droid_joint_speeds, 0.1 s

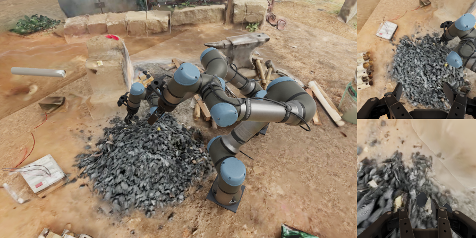R joints -48 -140 -67 -47 81 30, 747 146 212, 34 6 -94, 18 -98 0, 47. L joints -46 -53 -109 -85 73 40, 373 347 598, 49 2 -87, -1 -100 -3, 88. Camera -45 898 1289, 34 -61 -71, -87 -49 0

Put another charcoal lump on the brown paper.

[-0.01, -0.04, 0.02, 0.01, 0.00, -0.01, 0.46, 0.00, 0.00, 0.00, 0.00, 0.00, 0.00, 0.00]
